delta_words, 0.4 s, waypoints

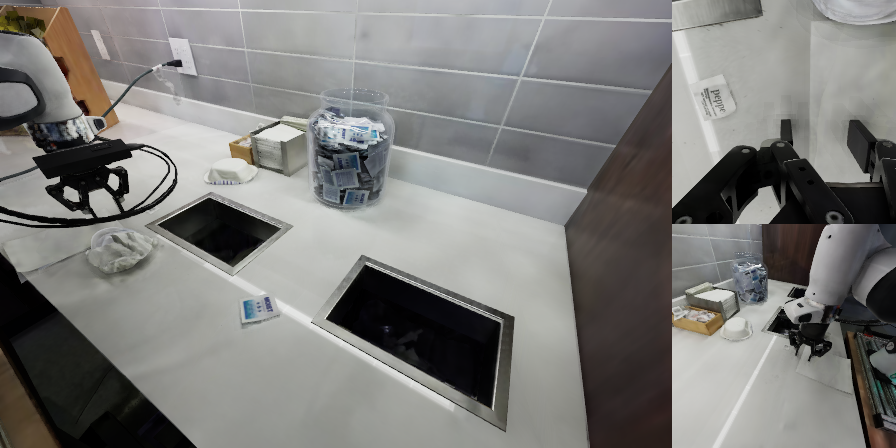R -522 378 522, 0 100 0, -65 0 -76, 46. Camera 400, 2 61 79, 100 -3 0

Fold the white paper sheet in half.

R right 5 down 14 away 1 tipaway 0 close 1
